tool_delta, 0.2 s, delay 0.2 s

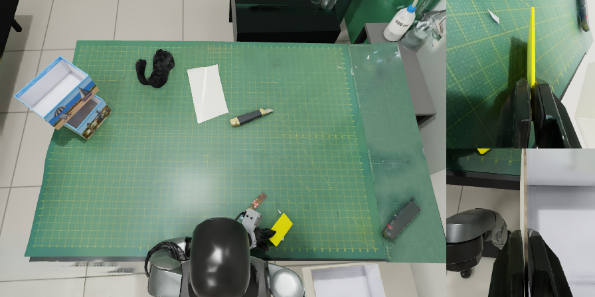R 273 937 -111, -7 69 73, 100 1 8, 2. L 173 988 95, 85 46 25, 53 -73 -44, 3. Camera 1027, 1 93 37, 100 -1 0

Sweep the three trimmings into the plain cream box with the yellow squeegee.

R425502563489491511498 L485524528497490506497
